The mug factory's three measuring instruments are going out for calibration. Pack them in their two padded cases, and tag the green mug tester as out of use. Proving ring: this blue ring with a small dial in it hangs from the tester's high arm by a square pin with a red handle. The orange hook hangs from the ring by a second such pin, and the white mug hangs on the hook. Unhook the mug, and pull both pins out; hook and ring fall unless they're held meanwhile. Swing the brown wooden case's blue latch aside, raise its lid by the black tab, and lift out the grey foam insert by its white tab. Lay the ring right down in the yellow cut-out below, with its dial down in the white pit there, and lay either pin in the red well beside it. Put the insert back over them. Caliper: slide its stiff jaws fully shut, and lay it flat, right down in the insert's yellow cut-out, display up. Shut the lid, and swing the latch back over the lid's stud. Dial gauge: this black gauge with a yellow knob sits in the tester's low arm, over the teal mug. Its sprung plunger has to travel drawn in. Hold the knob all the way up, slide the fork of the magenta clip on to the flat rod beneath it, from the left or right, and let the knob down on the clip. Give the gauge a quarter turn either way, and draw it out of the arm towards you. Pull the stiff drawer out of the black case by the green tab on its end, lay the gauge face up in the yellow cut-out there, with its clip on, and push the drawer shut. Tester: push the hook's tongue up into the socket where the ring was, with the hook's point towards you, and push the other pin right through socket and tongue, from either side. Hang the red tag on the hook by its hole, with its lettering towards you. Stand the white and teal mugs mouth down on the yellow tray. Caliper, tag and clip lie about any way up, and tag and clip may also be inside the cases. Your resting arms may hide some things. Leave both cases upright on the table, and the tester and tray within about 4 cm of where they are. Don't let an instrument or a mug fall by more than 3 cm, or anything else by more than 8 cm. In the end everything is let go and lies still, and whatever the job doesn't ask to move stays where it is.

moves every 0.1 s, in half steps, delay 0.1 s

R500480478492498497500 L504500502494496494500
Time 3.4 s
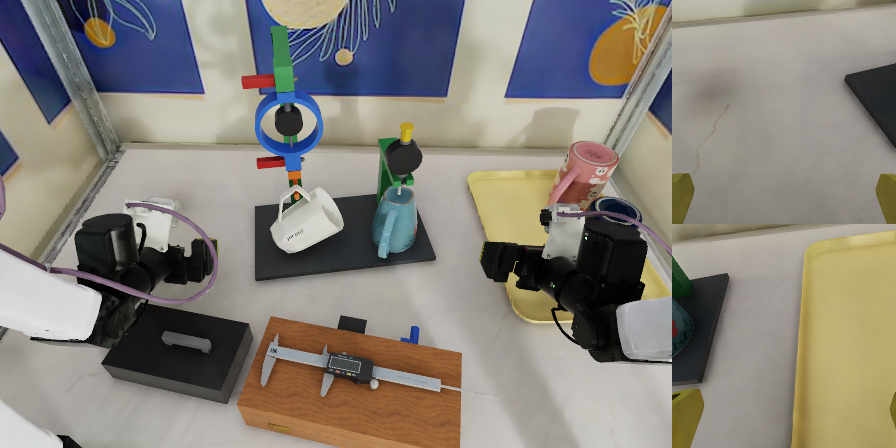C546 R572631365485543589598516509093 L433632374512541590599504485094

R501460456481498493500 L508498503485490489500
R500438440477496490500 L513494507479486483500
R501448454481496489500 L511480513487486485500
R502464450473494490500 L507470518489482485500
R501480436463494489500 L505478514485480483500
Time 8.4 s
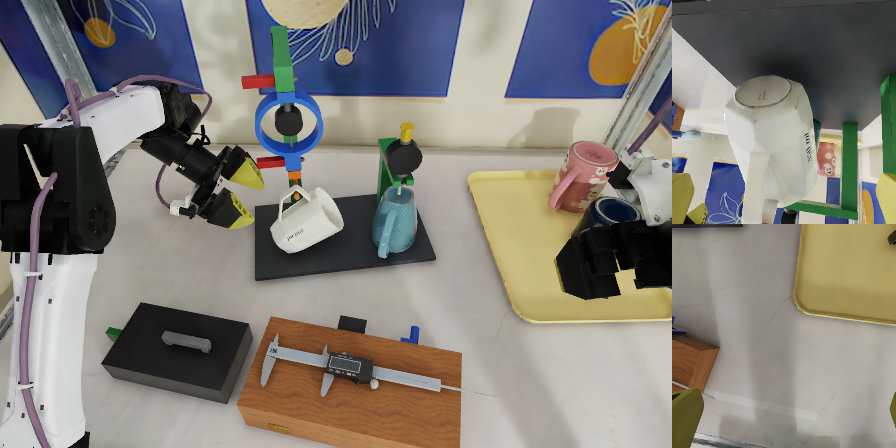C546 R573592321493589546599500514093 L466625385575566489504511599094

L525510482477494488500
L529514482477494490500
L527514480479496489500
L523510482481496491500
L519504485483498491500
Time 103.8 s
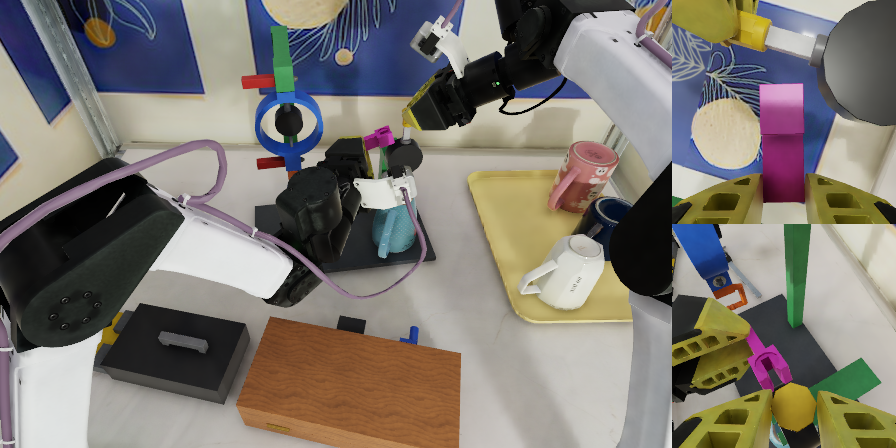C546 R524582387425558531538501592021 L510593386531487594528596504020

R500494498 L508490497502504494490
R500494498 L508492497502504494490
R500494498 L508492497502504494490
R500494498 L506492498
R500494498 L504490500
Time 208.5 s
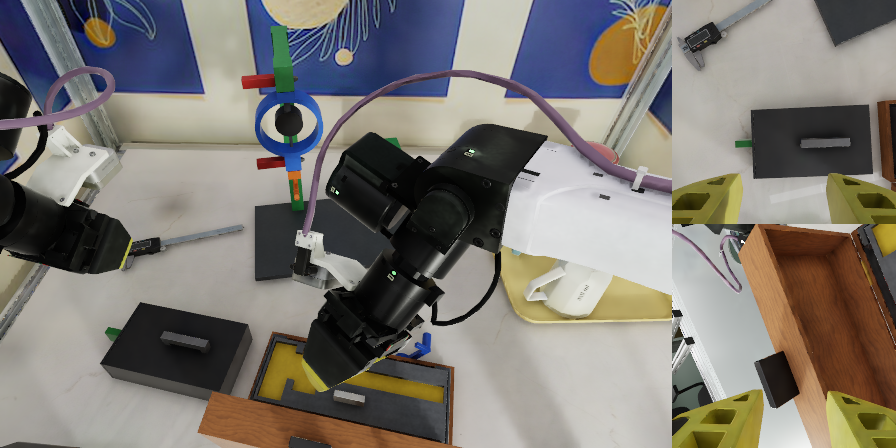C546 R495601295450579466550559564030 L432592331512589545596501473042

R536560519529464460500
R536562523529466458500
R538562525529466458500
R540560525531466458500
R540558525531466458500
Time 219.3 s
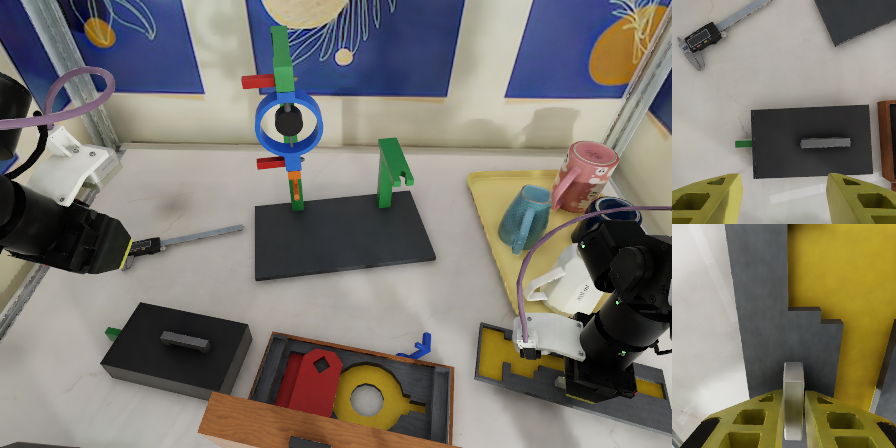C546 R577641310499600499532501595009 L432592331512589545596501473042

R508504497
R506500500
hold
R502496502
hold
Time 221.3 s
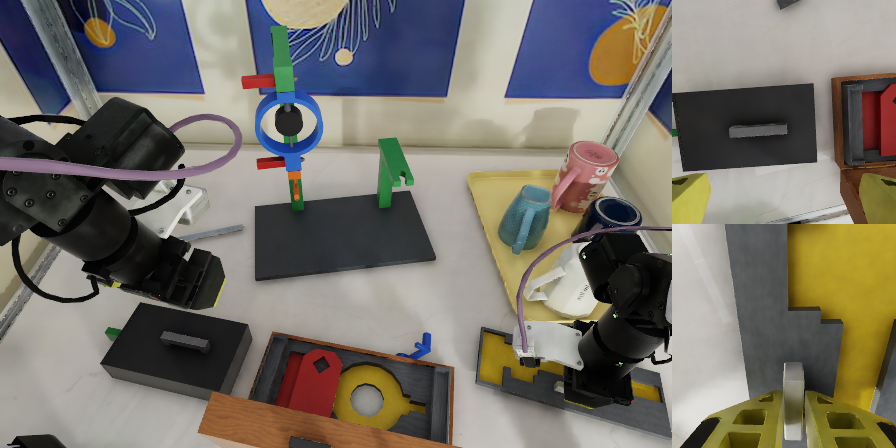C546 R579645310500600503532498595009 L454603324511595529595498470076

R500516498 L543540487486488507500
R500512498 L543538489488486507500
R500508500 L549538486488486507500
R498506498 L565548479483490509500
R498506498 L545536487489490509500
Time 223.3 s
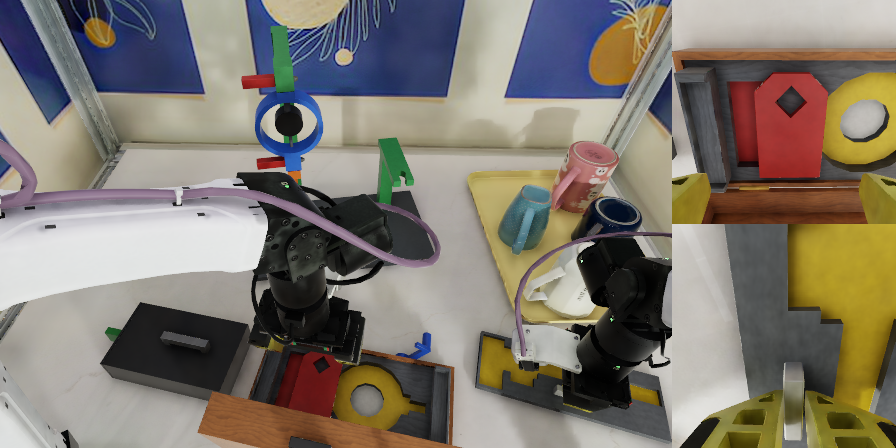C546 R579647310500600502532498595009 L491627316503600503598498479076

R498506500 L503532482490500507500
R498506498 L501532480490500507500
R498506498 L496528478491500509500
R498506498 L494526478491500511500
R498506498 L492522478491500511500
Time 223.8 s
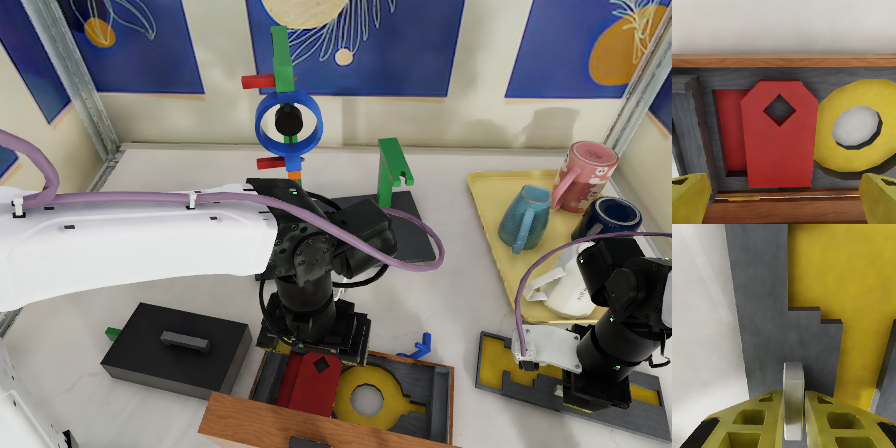C546 R579647310500600502532498595009 L493629316505600503598496479076

R498506498 L490520479493500511500
R498506498 L491518481493500509500
R498506500 L491518481493500509500
R498506500 L489518483493498509500
R498506500 L489512487495498508500
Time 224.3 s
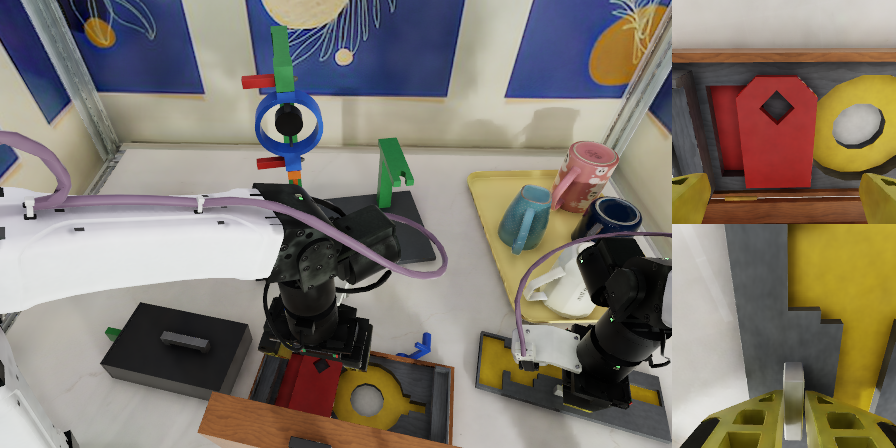C546 R579647310500600502532498595009 L493631315503600501598497478076

R498506498 L491506491496500506500
R498506500 L492500495
R498506500 L492500495
R498506498 L492498497
R498506500 L494500498
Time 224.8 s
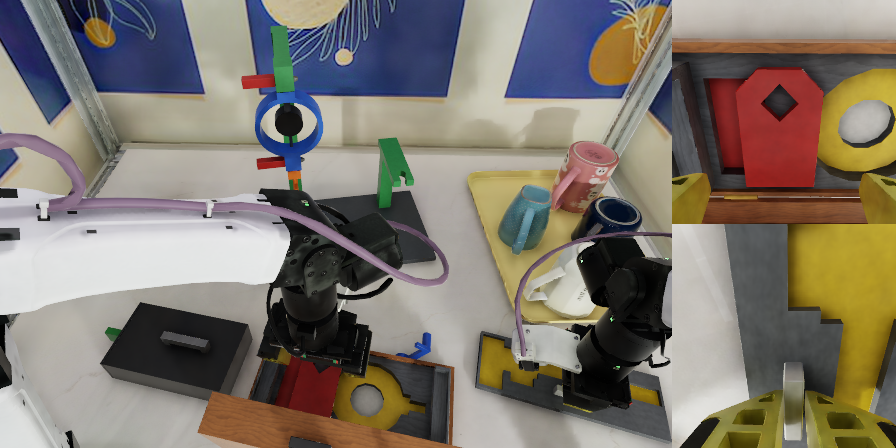C546 R579647310500600502532498595009 L492632314501600500598499479076

R498506498 L496500498
R498506498
R498506498
R498506498
R498504500 L504512504502500498500
R500500502 L506524506
R500500502500500500516 L509536507504500496500
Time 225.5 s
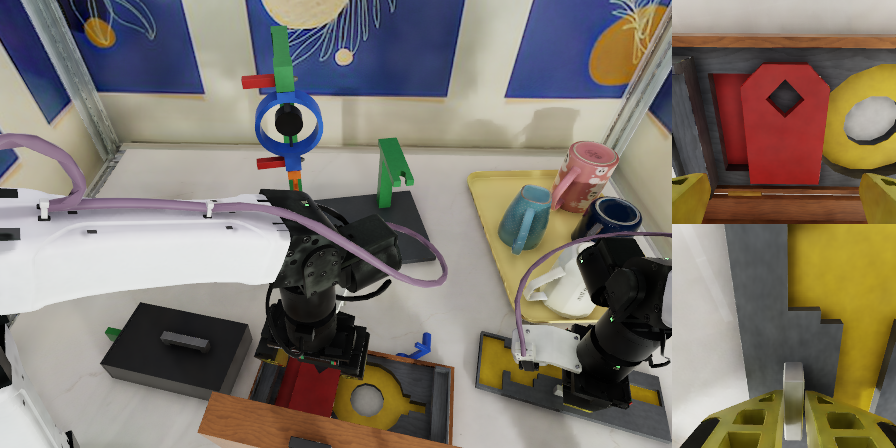C546 R579647310500600502532498595009 L491633313499600499598501479076

R500500502500500500516 L515540511506502494500
R500500502500500500513 L517540513507502491500
L521538515507502489500
L517540513507502491500
L515540511506502494500
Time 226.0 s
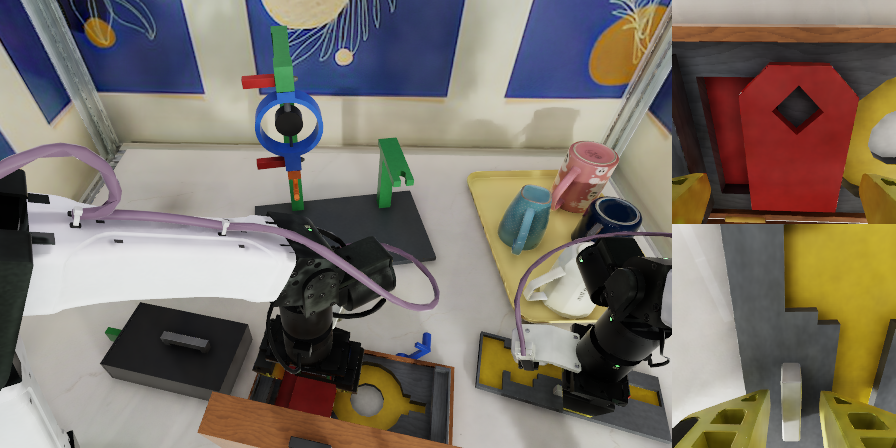C546 R579647310500600502532498595023 L490641312498600498598502479076

R500490494498500500500 L515528513506502494500
R499480490496500500500 L519514513508502493500
R499468492 L513510511506502496500
R500458496 L511506511506502496500
R500454502 L509506511506502496500
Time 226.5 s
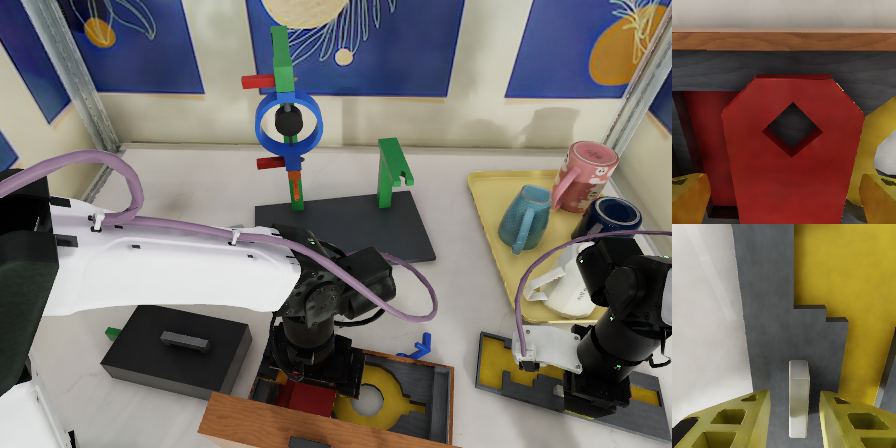C546 R579646310500600500532500595023 L491644312498600498598501479076

R500458500 L509506511506502496500
R500464494500500500500 L507504510
R499464492 L505502508
R500464494 L503502508
R500464498 L500500506
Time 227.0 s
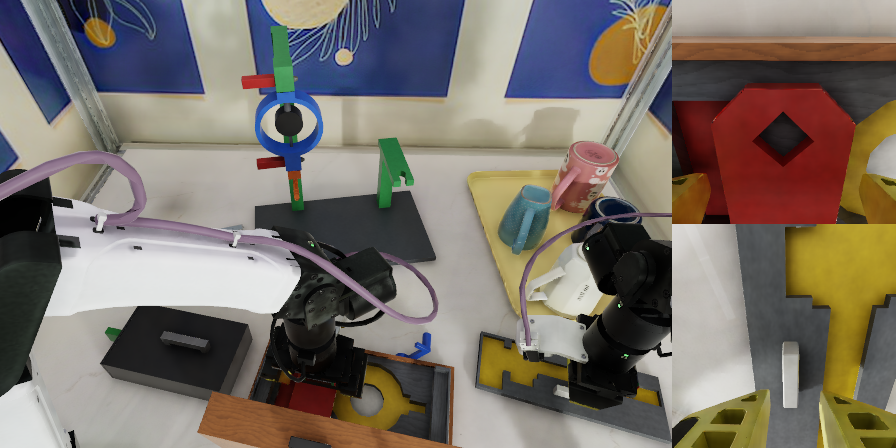C546 R579641310500600501532499595023 L492645313501600500598499479076

R500470498 L498500504
R500476496 L498500504
R500480496
R500480496
R500480498
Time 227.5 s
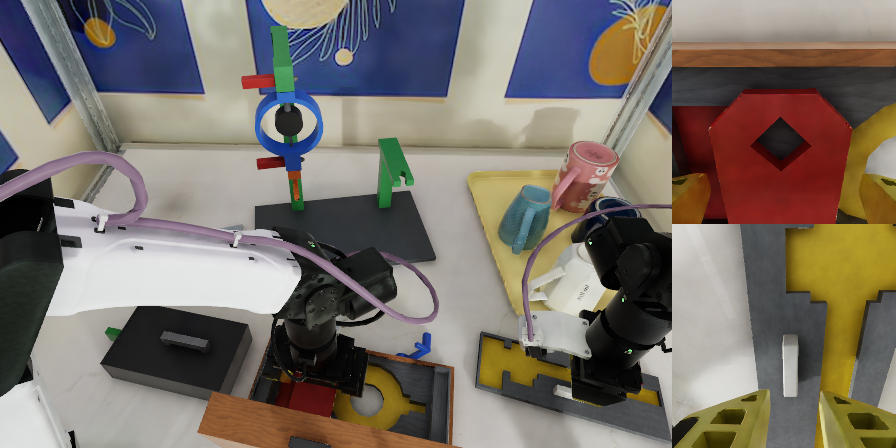C546 R579639310500600500532500595023 L492645313501600500598499478076

R500484498
R500492498
R500498496
hold
hold
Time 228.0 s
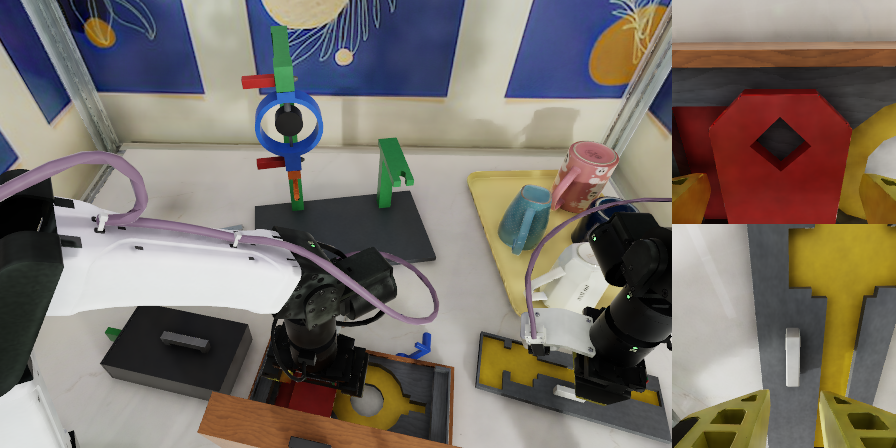C546 R579637310500600500532500595023 L492645313501600500598499478076

hold
L498498500500500502471
L498498500500500502471
L500498498498498500485
L500498498498498500491
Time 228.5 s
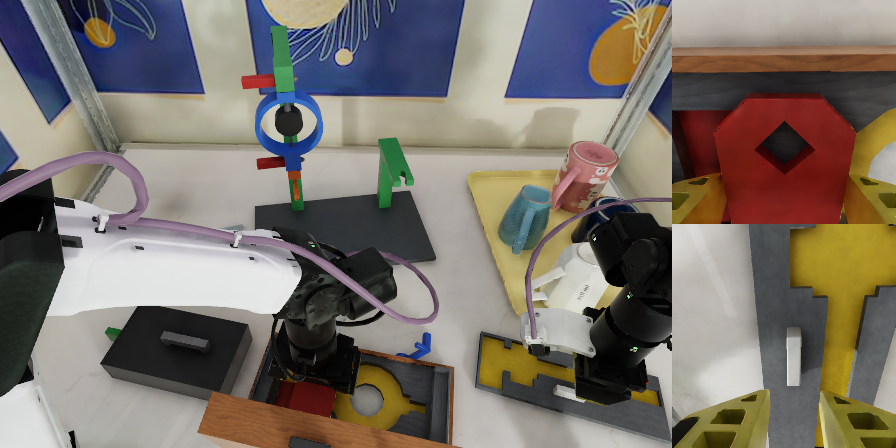C546 R579637310500600500532500595023 L492645314500600501597500477058

L500498496498498500491
L502498496498498500491
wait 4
L494462496496498502490
L488426497494498506490
L502430526498498502490
L516446555502496496490
L515472575502496494490
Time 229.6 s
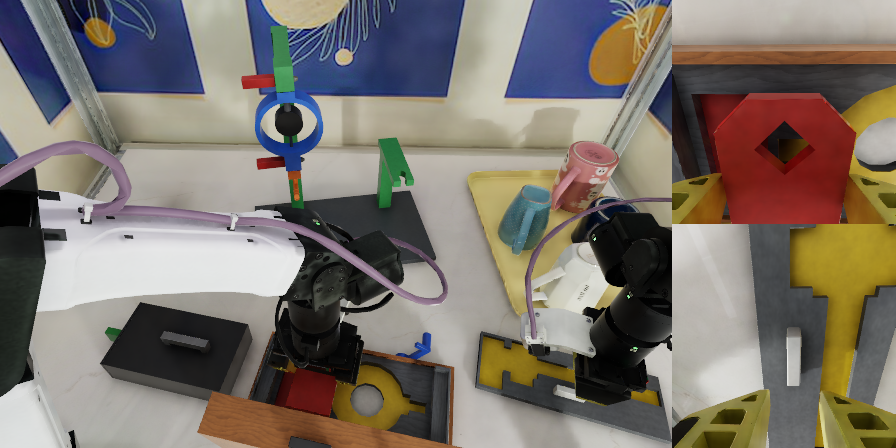C546 R579637310500600500532500595023 L492638315498600501598502478058

L510492559
L512502559500502498490
L517502565
L522502581502502496490
L520504589502500496490
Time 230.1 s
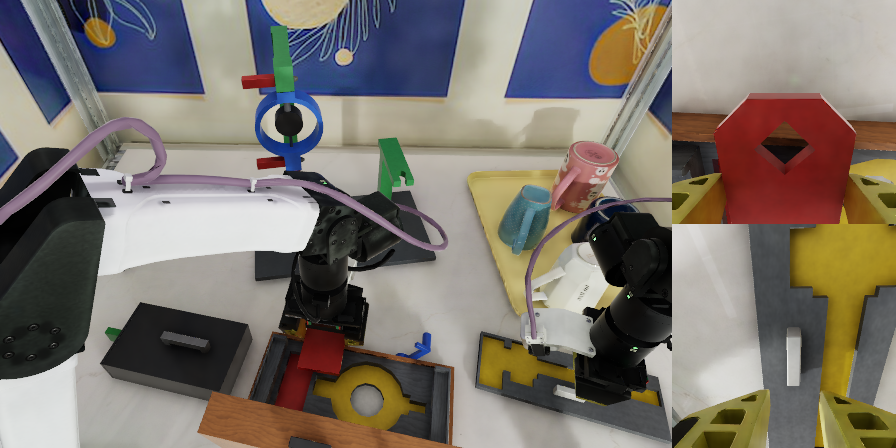C546 R579637310500600500531500595023 L495638329498600501598502482058

L518502581
L517502567502502496490
L514500555
L509496535
L506504526
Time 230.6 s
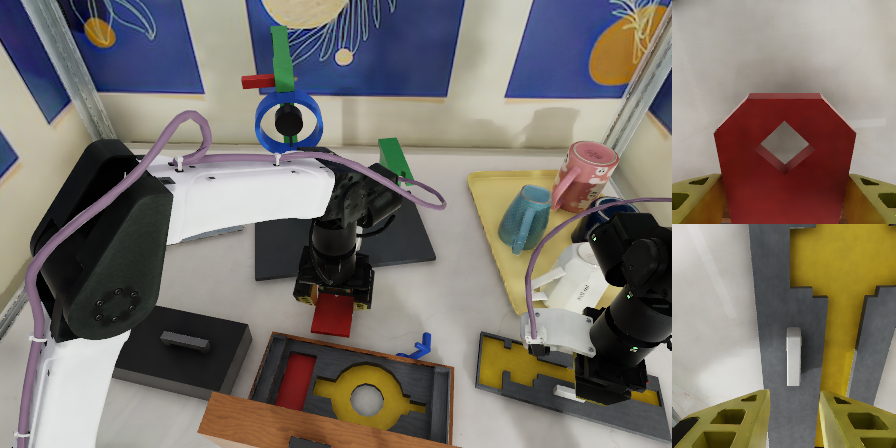C546 R579637310500600500531500595023 L498640343499600501599501485058

L505510520
L505514518
L507514520
L510510523504502494490
L514508525503500492490
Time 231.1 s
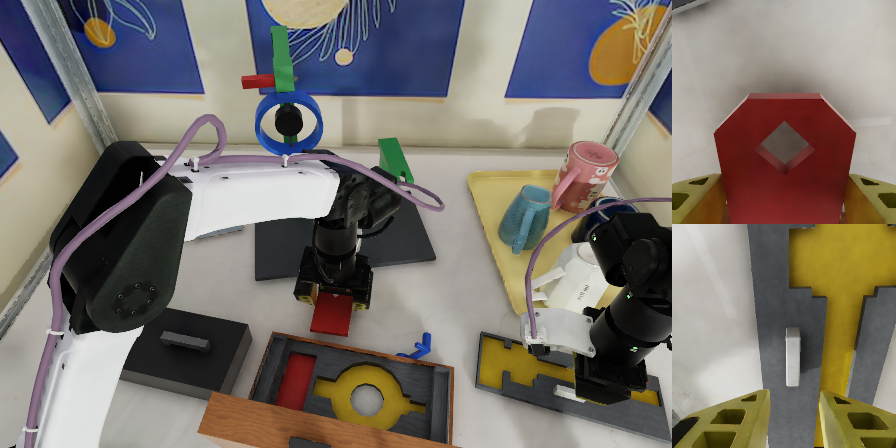C546 R579637310500600501531499595023 L498644345497600499599503484058

L516508527505500492490
L518508529505502492490
L520502527507502489490
L520496525507502489490
L518494523507502489490
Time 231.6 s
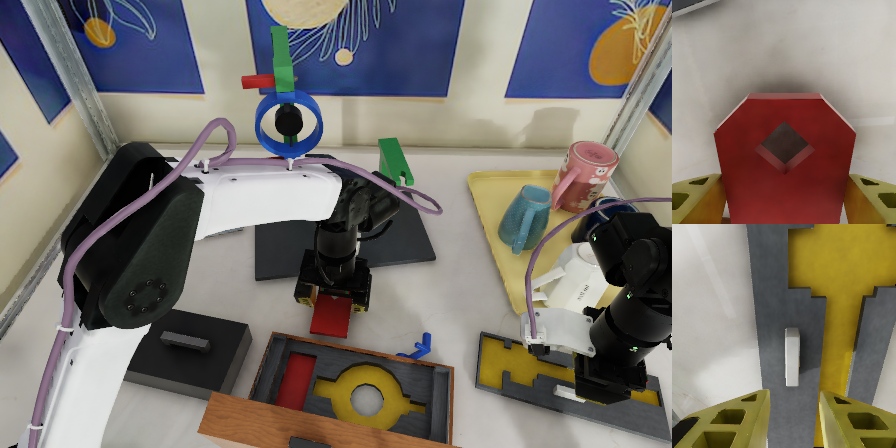C546 R579637310500600501531499595023 L497646346496600498599504485058

L518492521507502489490
L518492521507502489490
L516494521507502489490
L513494517505502492490
L511494513504502494490
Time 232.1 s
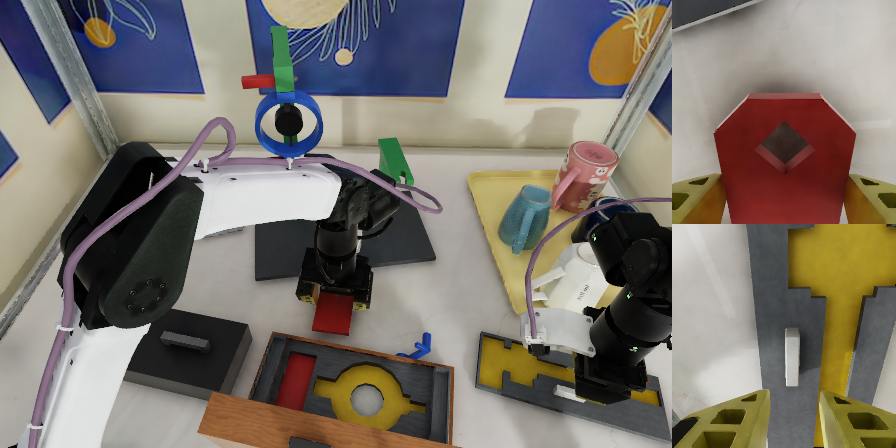C546 R579637310500600501531499595023 L498646347498600500599502485058

L508494505
L508494501
L504496498
L504498498
L502498498
hold
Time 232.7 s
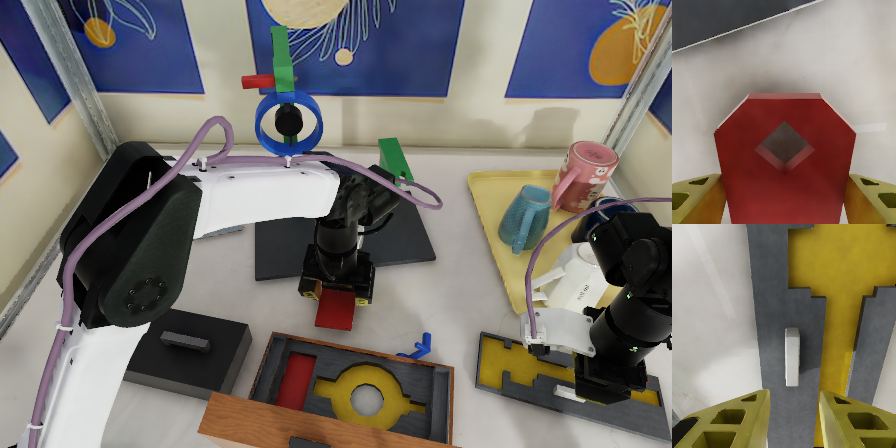C546 R579637310500600501531499595023 L499646349500600502599500484058

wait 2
L500508498
L502516500
L502522500498500500490
L502528500
L500528498
L496532496
L494534494496500504490
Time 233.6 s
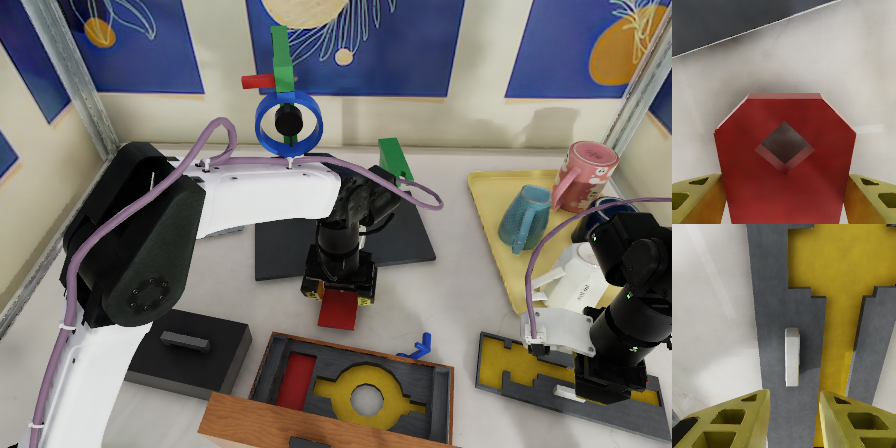C546 R579637310500600501531499595023 L501647350502600502599499484058

L489536493494500504490
L487534491494500506490
L487530489494498506490
L487526491494498504490
L487526491494498504490
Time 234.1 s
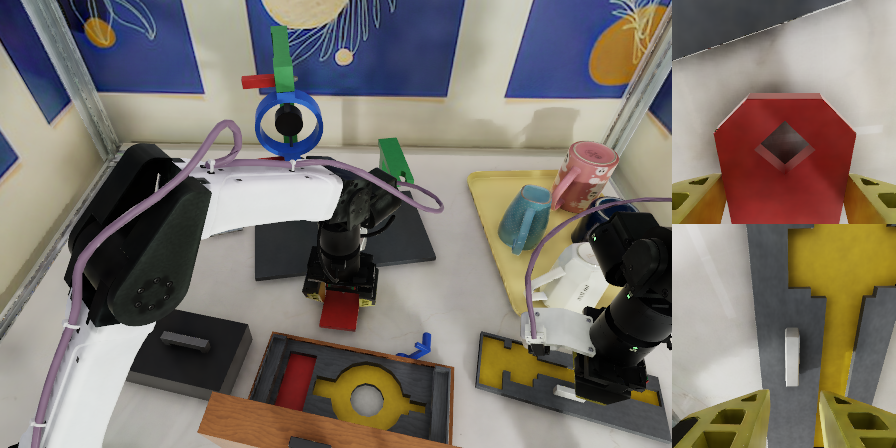C546 R579637310500600501531499595023 L501648350502600502599499484058

L487526489494498504490
L487526489494498506490
L487524491494498506490
L489516493
L492508495
L492508495
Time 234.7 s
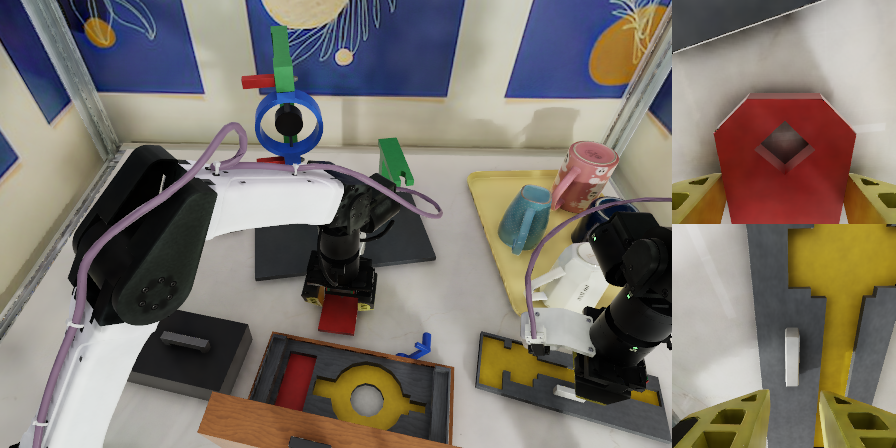C546 R579637310500600501531499595023 L500650349501600501599499484058

L496506496498500502490
L498502498500500500490
L498502498500500500518
L498502498500500500518
L496504498500500502513
L490504497
L490504497
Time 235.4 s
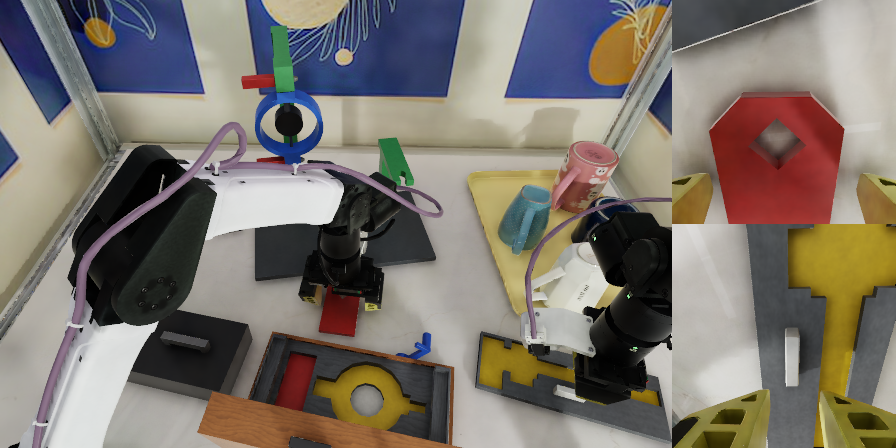C546 R579637310500600501531499595023 L501650349503600501599497484074

L490504497
L488488495498500506500
L483472491497500508500
R481492519510514503500 L486444499504500506500
R465484539520526505500 L489416509512500505500
R448474558529538508500 L492416527532500504500
R437468569535542514500 L489418539548500503500
R454476555527536512500 L490430533544500501500
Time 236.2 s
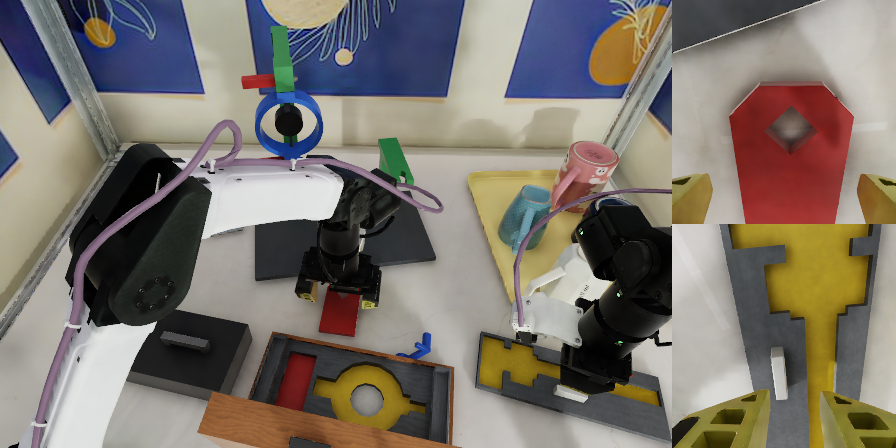C546 R574635314500600509540492591023 L499647350499600503599501484074

R452472556525536516500 L494436534548500501500
R446466560526536520500 L501442538554500500500
R446466558526530520500 L502444532550500498500
R440462560528530524500 L503434536554498496460
R434460561528530526500 L503424542558496492460
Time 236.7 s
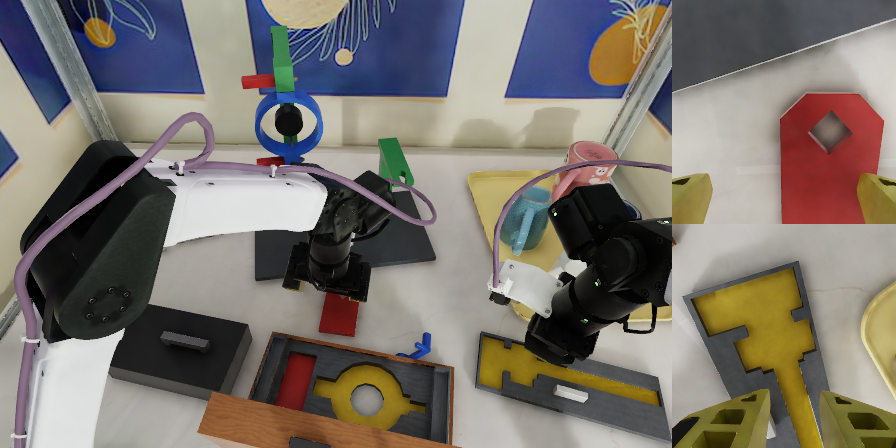C546 R566630323496597524556482581023 L495644352495597522598509484065

R434458559528526526500 L503424540556496492472
R430450563528526530500 L503420538557494490491
R428446563528526532500 L505416540559494490495
R428446561526524532500 L503418536557494490500
R424444560527522534500 L501412536557492488500
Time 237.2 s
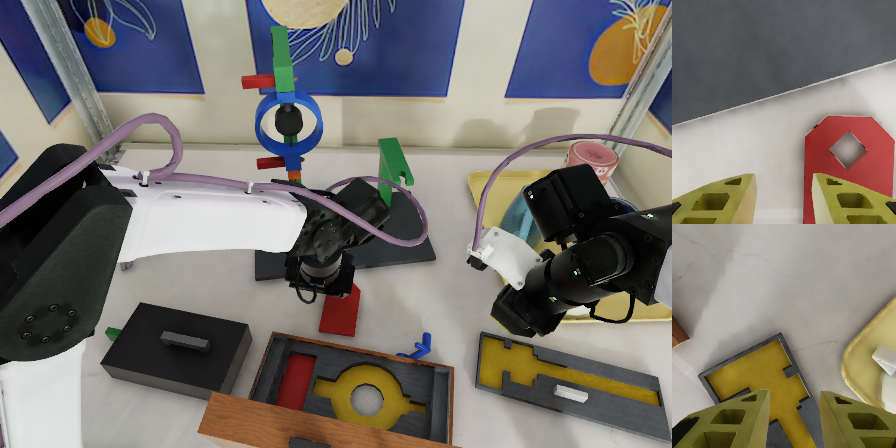C546 R556623332489592538569480570023 L491640355495590544598512486027

R422442560525522536500 L501408536559492486500
R424444558525520534500 L498406534557492486500
R420440558525520536500 L498404532559492486500
R418438558523522538500 L498402532561490486500
R422438556523520538500 L498404528559492486500
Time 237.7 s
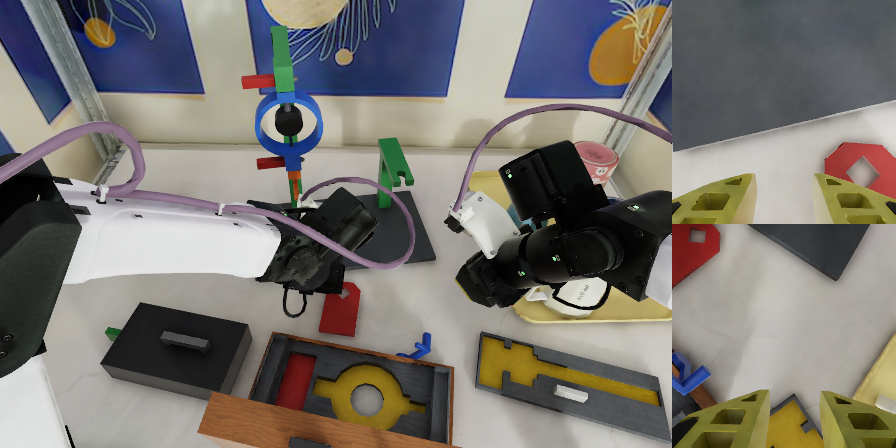C546 R543614339478584550579485560023 L488635358496578563599512492027

R422432556523520540500 L498400528559492486500
R422430554521522541500 L498396528561490484500
R423430550521520541500 L500396528559490484500
R421426550521520543500 L500396526559490484500
R421424548519520545500 L498394526561488484500
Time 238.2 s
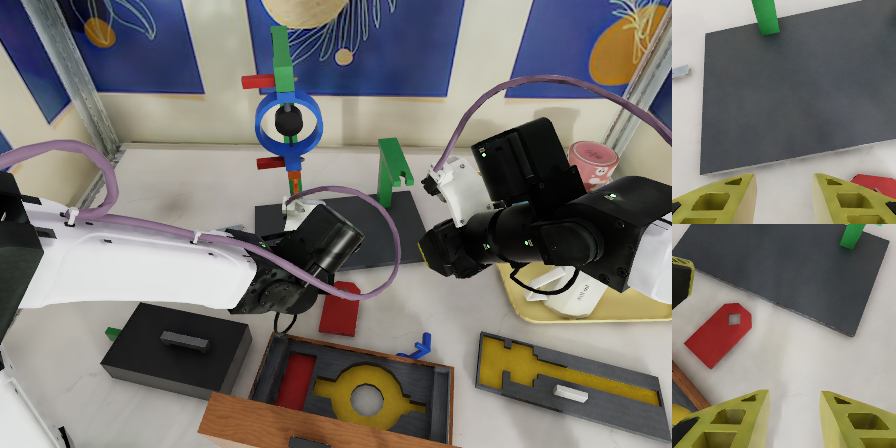C546 R529604345466572560586498550023 L484629361496559580599510498027

R425426546519518541500 L498396524559488484500
R421422544519518545500 L500394526561488484500
R421420542517520547500 L502390528563488481500
R429426537517518545500 L502396526557488482500
R427420537515518547500 L504404530559486484500
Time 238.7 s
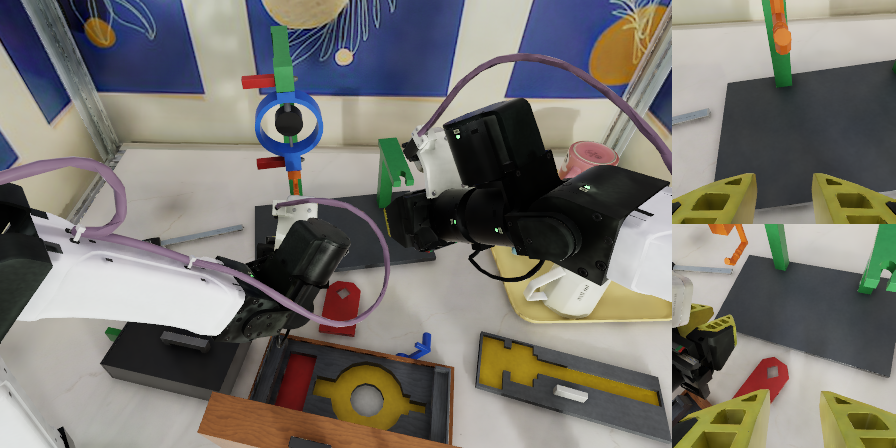C546 R518595349459562567589512544023 L483623364495540592600508503027

R424416536516518551500 L506416534559484488500
R430424533515516545500 L504436528551484490500
R428420531514518549500 L497444544544484493500
R426416529512518555500 L490440561541484489500
R438426527511516547500 L492440553533486488500
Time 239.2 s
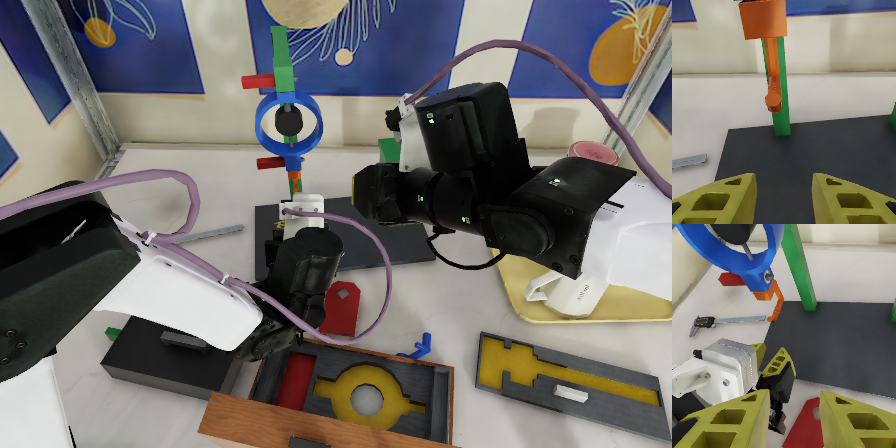C546 R507585352453550573588530537023 L485619370492518598600507507027

R438424527510516551500 L495434536527490486500
R436422527510518555500 L505428516523494484500
R426416525508520562500 L509434509521496484500
R424414524507520566500 L509440507517496485500
R429416523505522568500 L507446508515496485500
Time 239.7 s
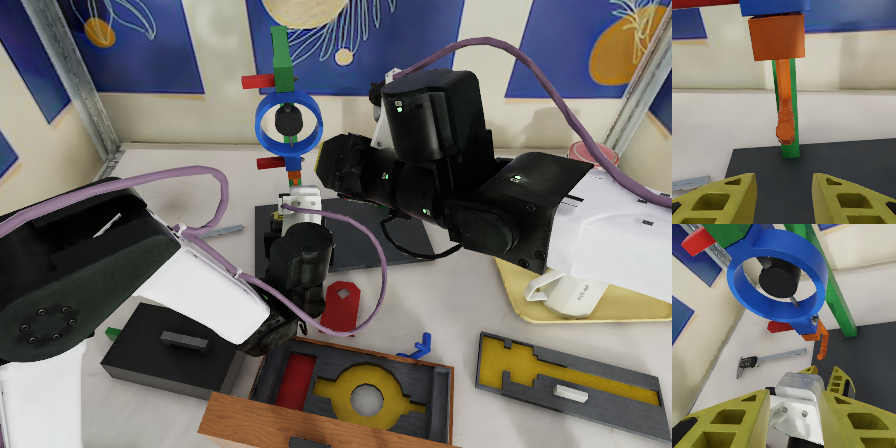C546 R497577355448537577581551529023 L483618376489511599599506511027

R435418523503522570500 L504456504513496487500
R441426522503524570500 L500468500509496491500
R445432520501522570500 L498478498506496496500
R449438520499524570500 L498486500
R453440519499524570500 L500490500
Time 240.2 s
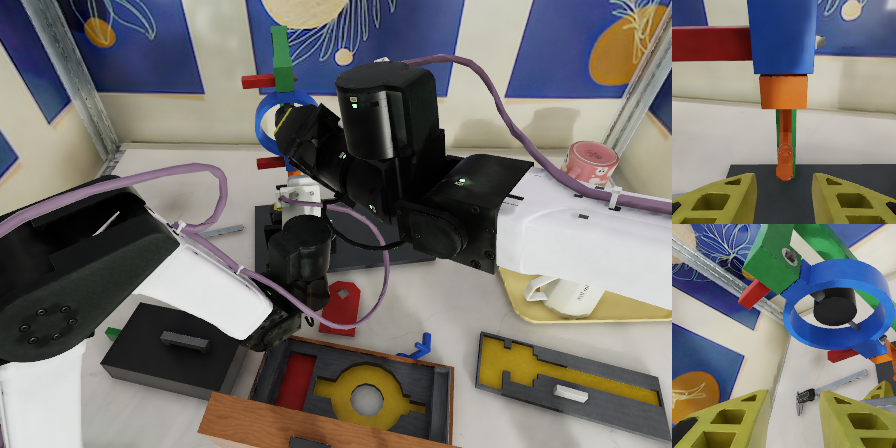C546 R486569358449522583563576519023 L483613377487506599599501513027

R457446519497524570500 L502492500
R461454519497522570500 L502494498
R467464518497524568500 L502494498
R469470518495524569500 L502496498
R473476518495524569500
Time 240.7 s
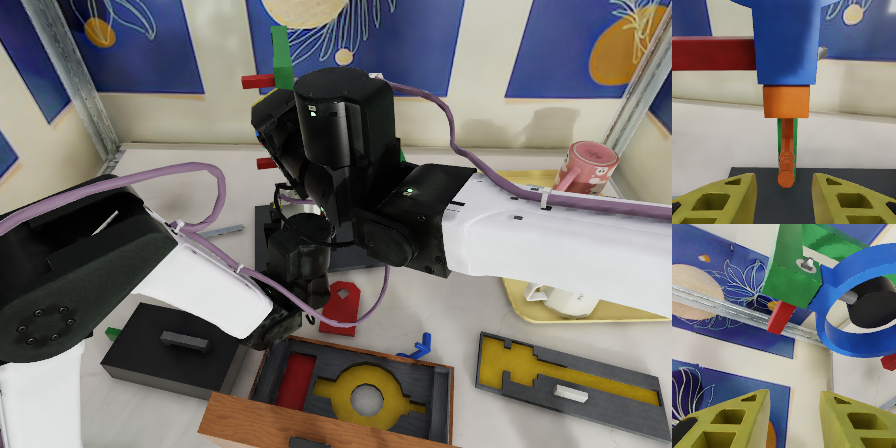C546 R480565361456511589537593507023 L483612377486505599599500514027

R475480518495524569500
R480482522498520556500
R481482521501514544500
R483482519502510534500
R485482517504506526500
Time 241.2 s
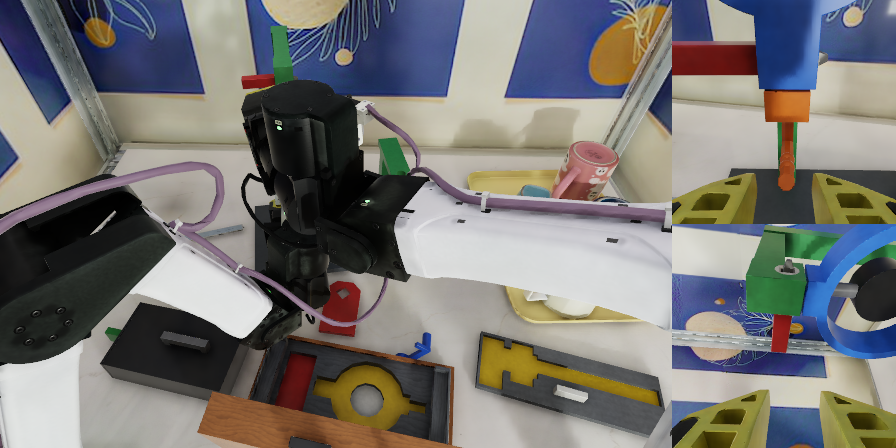C546 R477565366465504594510599499023 L483611377486505599599500514027

R483484519504506522500
R483490521503506520500
R483494521503504518500
R487496517503504516500
R489496511503502514500
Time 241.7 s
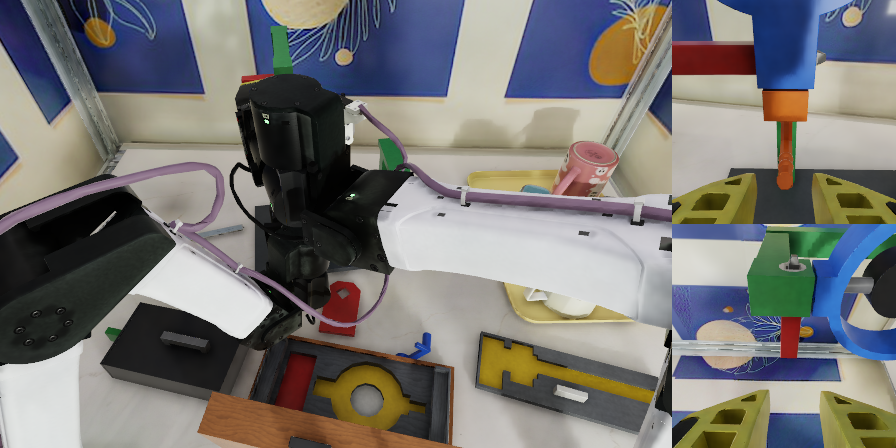C546 R475565368467503594505600499023 L483611377486505599599500514027

R493492511505502514500
R495492508505502512500
R493492509505502512500
R493494509505502512500
R495494508505502510500
